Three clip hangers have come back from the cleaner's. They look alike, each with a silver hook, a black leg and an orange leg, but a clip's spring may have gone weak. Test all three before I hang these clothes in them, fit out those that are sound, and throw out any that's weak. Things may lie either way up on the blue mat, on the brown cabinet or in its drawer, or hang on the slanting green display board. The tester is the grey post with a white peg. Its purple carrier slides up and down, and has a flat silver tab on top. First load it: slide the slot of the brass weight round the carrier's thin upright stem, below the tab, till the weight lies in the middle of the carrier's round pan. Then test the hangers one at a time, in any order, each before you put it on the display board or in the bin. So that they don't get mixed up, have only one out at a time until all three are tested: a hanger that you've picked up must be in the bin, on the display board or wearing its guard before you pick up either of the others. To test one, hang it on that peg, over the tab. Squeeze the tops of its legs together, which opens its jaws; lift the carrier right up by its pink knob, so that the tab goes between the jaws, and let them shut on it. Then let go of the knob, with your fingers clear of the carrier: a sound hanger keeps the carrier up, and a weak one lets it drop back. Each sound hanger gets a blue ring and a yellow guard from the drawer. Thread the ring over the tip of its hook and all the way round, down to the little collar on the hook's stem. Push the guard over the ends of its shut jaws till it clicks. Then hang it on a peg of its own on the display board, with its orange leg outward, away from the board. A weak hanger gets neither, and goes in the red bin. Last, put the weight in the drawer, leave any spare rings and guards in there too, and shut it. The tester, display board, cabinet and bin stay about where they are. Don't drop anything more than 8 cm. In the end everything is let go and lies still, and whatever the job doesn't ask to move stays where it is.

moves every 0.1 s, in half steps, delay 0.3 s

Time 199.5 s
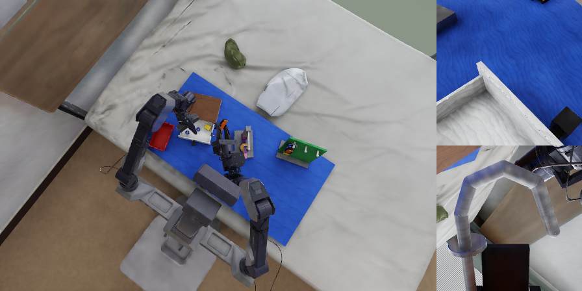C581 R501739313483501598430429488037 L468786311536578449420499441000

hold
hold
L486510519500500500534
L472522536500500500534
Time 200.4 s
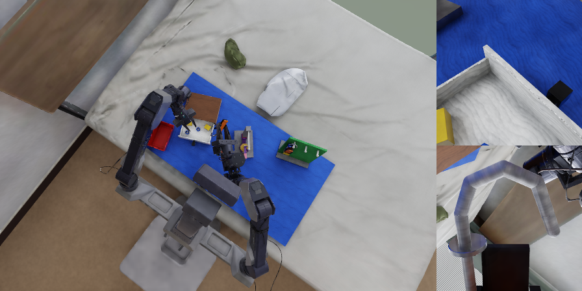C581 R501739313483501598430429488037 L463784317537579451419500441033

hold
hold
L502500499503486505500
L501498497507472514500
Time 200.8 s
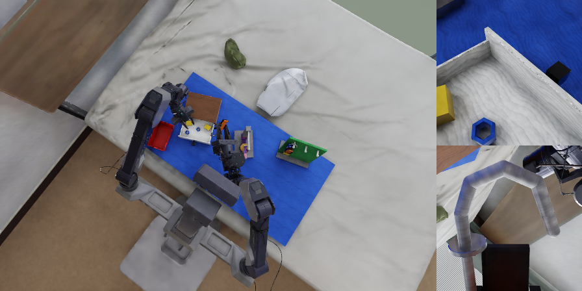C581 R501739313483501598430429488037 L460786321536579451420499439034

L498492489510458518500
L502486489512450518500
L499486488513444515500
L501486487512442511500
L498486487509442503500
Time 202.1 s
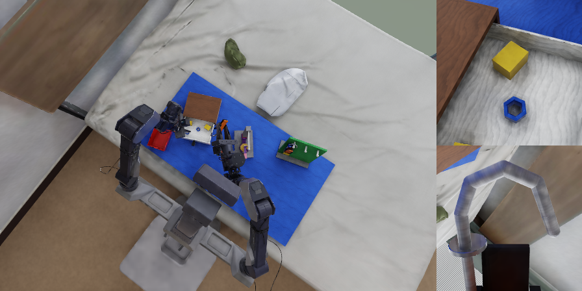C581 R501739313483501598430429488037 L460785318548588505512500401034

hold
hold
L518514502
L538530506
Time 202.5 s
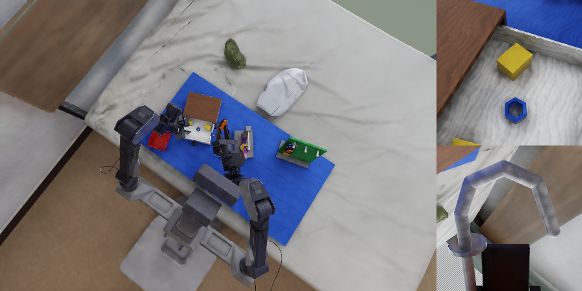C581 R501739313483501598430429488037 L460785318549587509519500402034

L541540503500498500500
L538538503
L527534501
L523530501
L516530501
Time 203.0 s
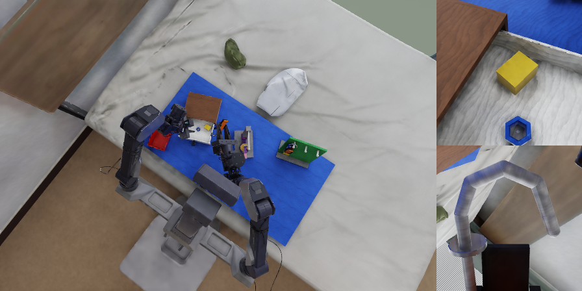C581 R501739313483501598430429488037 L466789319550586511520501402034

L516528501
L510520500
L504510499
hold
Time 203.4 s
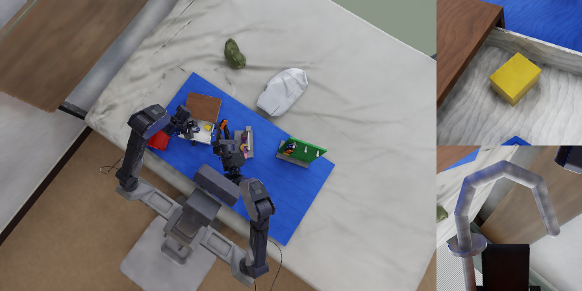C581 R501739313483501598430429488037 L470794319550586510520501402034

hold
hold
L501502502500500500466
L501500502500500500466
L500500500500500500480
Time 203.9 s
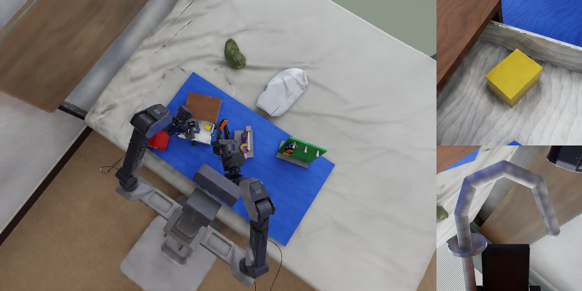C581 R501739313483501598430429488037 L470796319550586510519500402034

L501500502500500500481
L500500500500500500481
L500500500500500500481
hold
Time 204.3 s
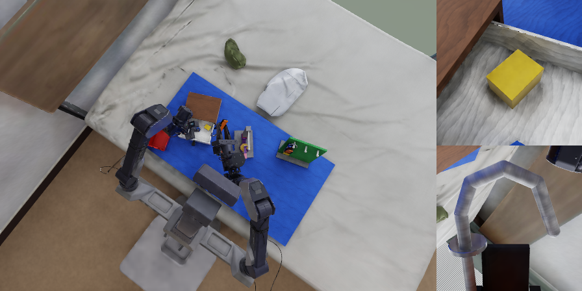C581 R501739313483501598430429488037 L471796319550586510520500402020

hold
L499486498
L499470498
L498450501
L498434504
L496434505
L496438505
L499462506
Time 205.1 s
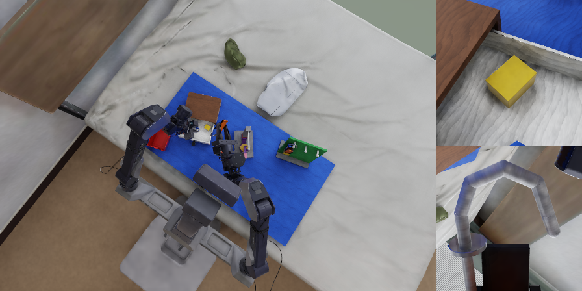C581 R501739313483501598430429488037 L469791318549587509519499402020

L502482506
L502494503
hold
hold
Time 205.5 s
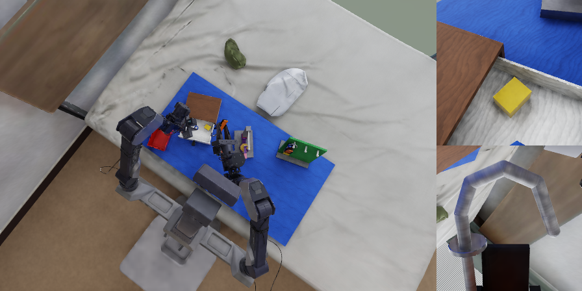C581 R501739313483501598430429488037 L469782319550586510520500402020

L511470495491496501490
L520442491484490501490
L540400487482486502490
L550378480480486502490
L561366472480488502490
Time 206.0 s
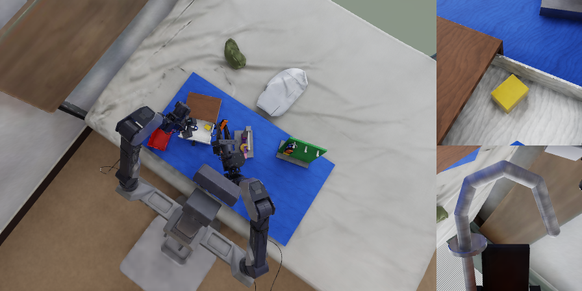C581 R501739313483501598430429488037 L469781318548588508521497402020

L562366470481488504490
L563374464483490504490
L560384464485490506490
L549408469488494504490
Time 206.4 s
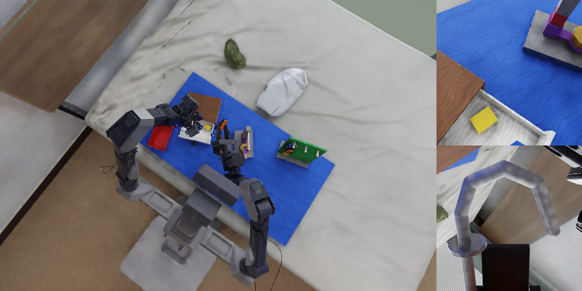C581 R501739313483501598430429488037 L478758313543590497534481408020

L540432473489496502490
L519468485493498505490
L510490493
L501504497
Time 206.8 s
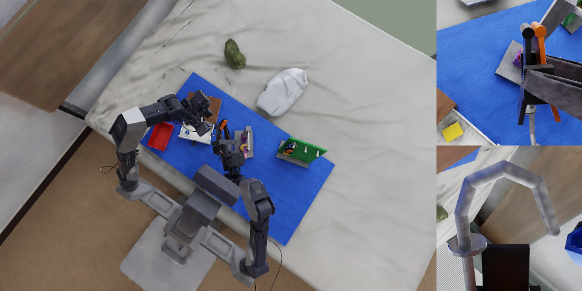C581 R501739313483501598430429488037 L488737307541591492542473413019

hold
hold
hold
L507518495
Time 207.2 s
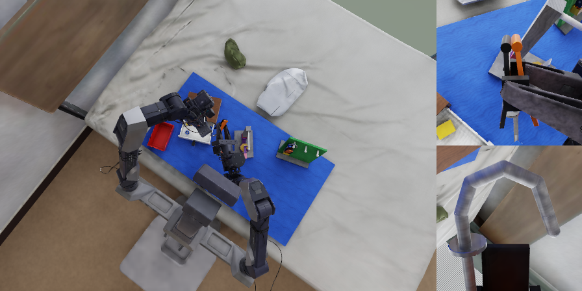C581 R501739313483501598430429488037 L489734306540591490543472414019

L513532494501500497490
L512540492
L508538490
L503526491
L498518489
L494514492
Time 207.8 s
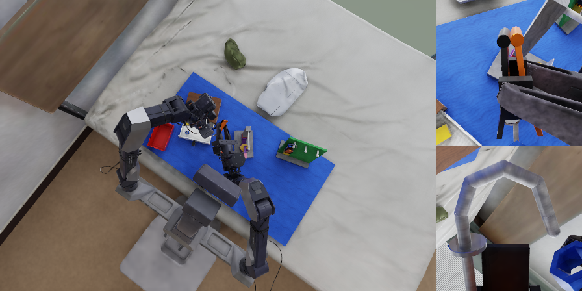C581 R501739313483501598430429488037 L491739305541591491542472414019

L495512493
L494512495
L493510493
L497506495
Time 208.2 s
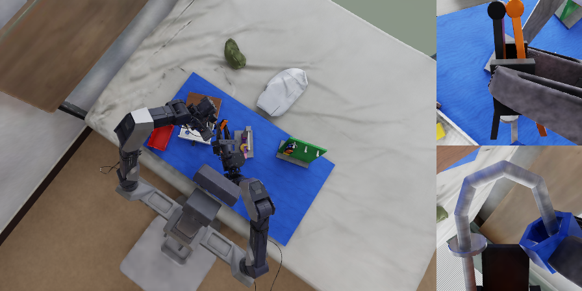C581 R501739313483501598430429488037 L491744303540591490542472414019

hold
hold
hold
hold
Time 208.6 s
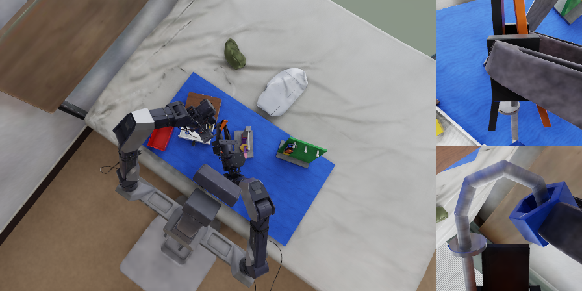C581 R501739313483501598430429488037 L491746302540591490542472414019

L498498501502498499514
L497498499500498500513
L499498498500500500510
hold
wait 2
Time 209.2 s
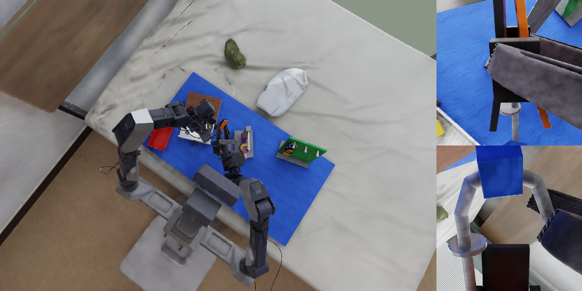C581 R501739313483501598430429488037 L491746302541591491543472414031

hold
hold
L491482501
L482462505
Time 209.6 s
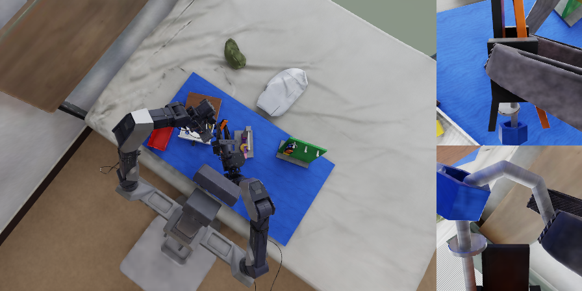C581 R501739313483501598430429488037 L491746302541591491543472414031

L476454514505506504500
L473456521510512508500
R512494492495502518490 L483512524518526519500
R524490486492506535490 L493560529525540529500
R535490476488508550490 L498592526523546537500
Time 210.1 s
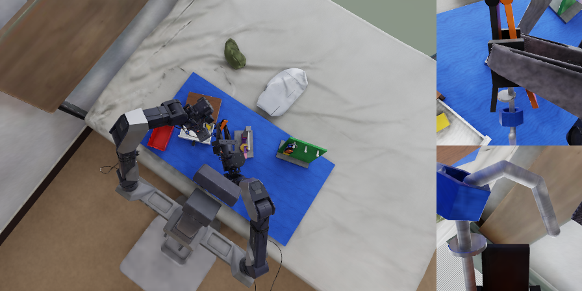C581 R501739313483501598430429488037 L487740302538592490540474412031

R547480473486510561490 L500598524521548541500
R553478471487510562490 L500592524519548538500
R554478473487510562490 L501588523516548537500
R560482474486514561490 L499588523513548540500
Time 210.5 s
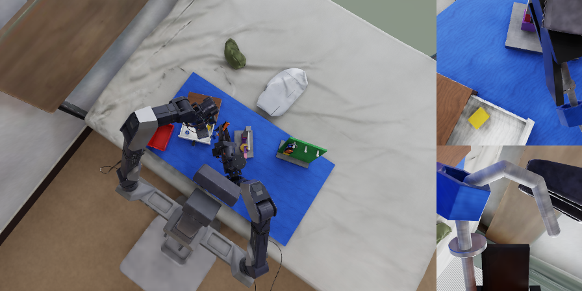C581 R503739309484503599454411495037 L484749309518598501517498401031

R557484473486514561490 L500588522511550541500
R554486473487514562490 L499588520508550540500
R552488474487514562490 L501586519506550540500
R551488475487514562490 L500572514504540534500
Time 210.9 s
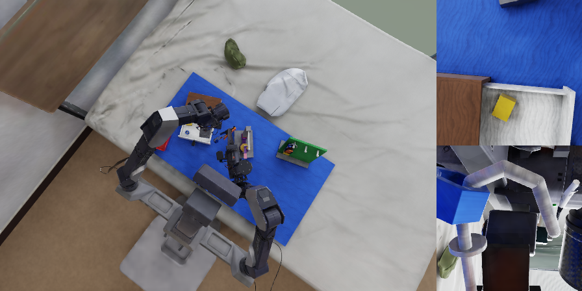C581 R510735304487507599500400507037 L484763315494599512481511402031

R551486475489516561490 L500562510501530526500
R551486475489518561490 L499536503500516514500
R549488476490518563490 L500516500499504506500
R546488478491518562490
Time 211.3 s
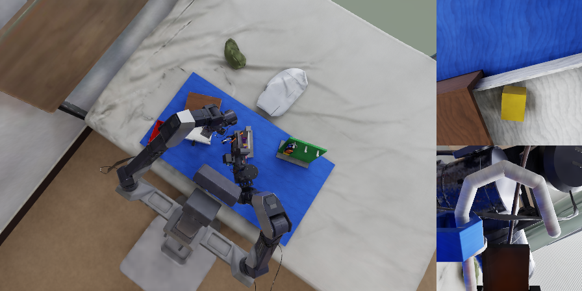C581 R517734299491511599546412514037 L483777319475594522450507414031

R545490477491518562490
R541490479491518562490
R541490479491518562490
R538490481493520561490
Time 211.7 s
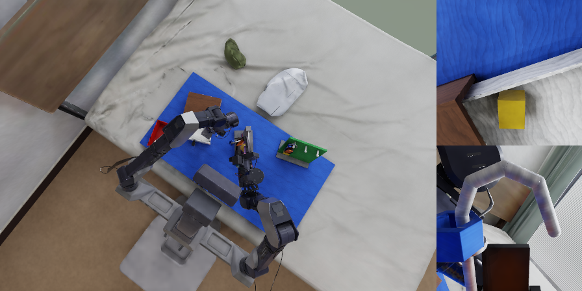C581 R524732295495515599582445513037 L483780320472593523446505416031

R538492481493520561490
R535494483494520562490
R535494483494522562490
R532494483495522559490
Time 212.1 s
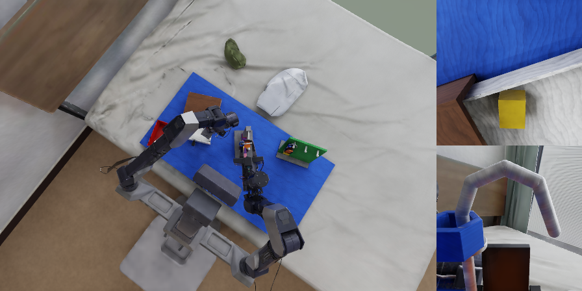C581 R529731291497519598599489505037 L484780320472593523446505416031

R530494484496522561490
R529496485496522561490
R529496485498522560490
R527498486498524560490
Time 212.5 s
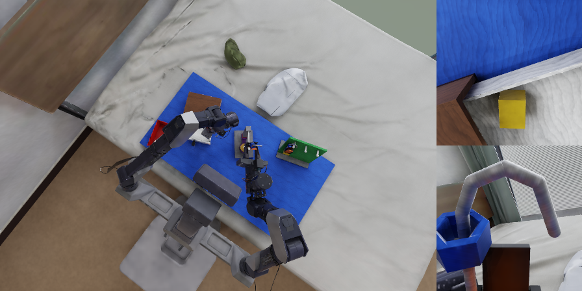C581 R532730289500523597593535491037 L484780320472593523446505416031

R527498486498524560490
R525498487498524560490
R526498489499524559490
R523498491500520546490
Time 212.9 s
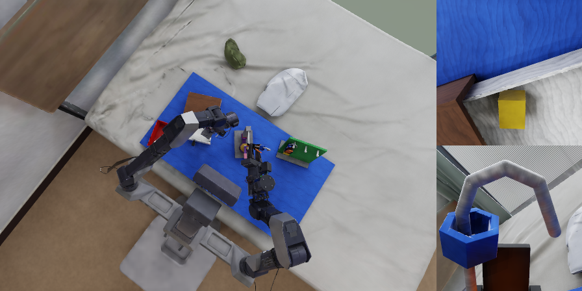C581 R535729287503526597565573479037 L483780320472593523446505416031

R520498491499518534490
R515500494500510517490
R511500495
R509502496
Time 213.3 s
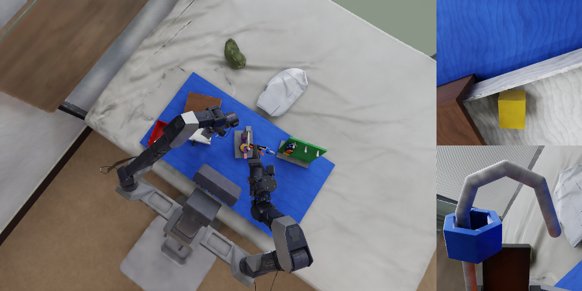C581 R538729285506528596529591472037 L483780320472593523446505416031

R511502498
R511500498
R511500498
R511502498
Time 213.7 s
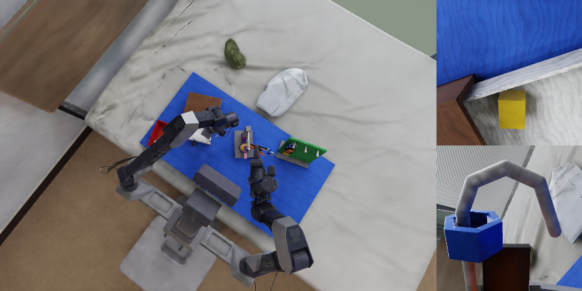C581 R538729285507528596523593471037 L483780320472593523446505416031

R511502498
R511500498
R511500498
R511500498
R511500498
R511500498
R509502499
R508502497
R506502498
R506502498
R506502498
R506502498
R506502498
R506502498
R503502498
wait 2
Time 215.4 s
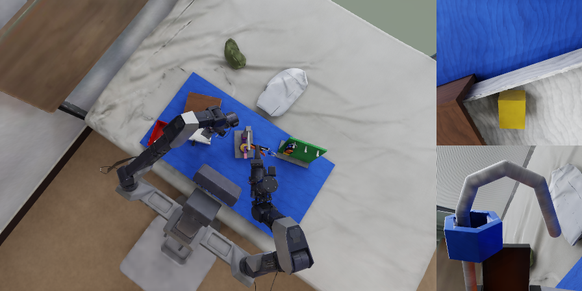C581 R539729285507528596523593471037 L483780320472593523446505416031

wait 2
L499524503499500503500
L501548504496500505500
L499560503495500506500
L498558504497500507500
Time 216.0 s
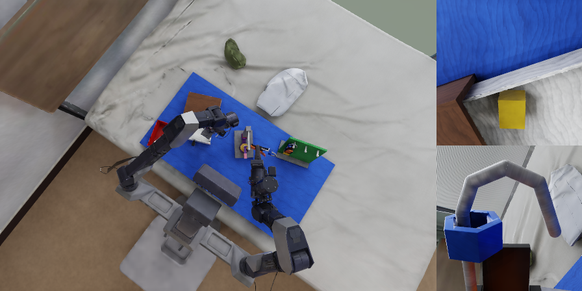C581 R539729285508529596523593471037 L483780320472593523446505416031

L495546503
L493538505
L489530505
L486528507
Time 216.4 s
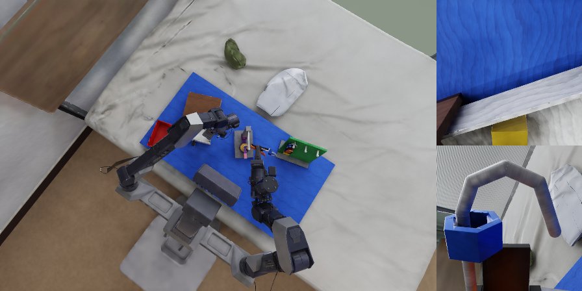C581 R540729285508528596523593471037 L484790320470593521445501417031

L489518502
L494506502
hold
hold
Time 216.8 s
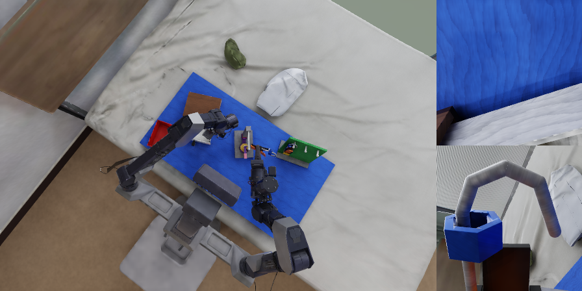C581 R540729285508528596523593471037 L483795321470593522444501417031

L497502499498500501469
L497502499498500501469
L498502501500500500478
L498502501500500500478
